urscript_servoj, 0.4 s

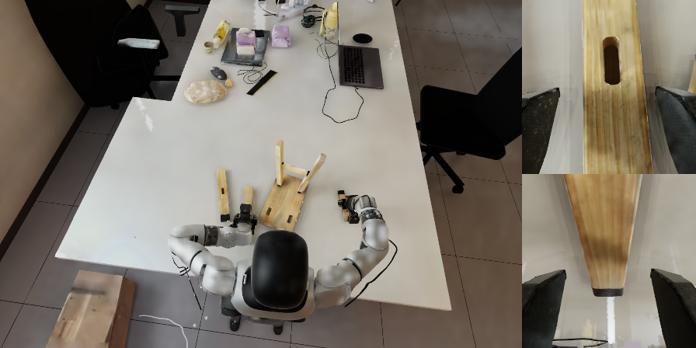R joints -62 -57 76 43 -97 -42 -13, 379 -270 29, 46 8 -88, -17 99 0, 45. L joints -42 54 -80 -30 -96 -4 73, 283 108 32, 70 3 -71, 4 -100 -1, 50. Camera -146 40 1057, 52 3 -86, 9 -100 3
servoj([-1.0832, -0.9939, 1.3274, 0.7556, -1.6859, -0.7410, -0.2237]) # right
rq_move(108) # right
servoj([-0.7357, 0.9461, -1.4049, -0.5208, -1.6683, -0.0614, 1.2669]) # left
rq_move(92) # left

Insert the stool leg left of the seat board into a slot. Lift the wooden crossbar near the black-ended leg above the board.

servoj([-1.0693, -0.9098, 1.3568, 0.8905, -1.7286, -0.6889, -0.2943]) # right
rq_move(107) # right
servoj([-0.7096, 0.8981, -1.4174, -0.4339, -1.6306, -0.0897, 1.2412]) # left
rq_move(93) # left
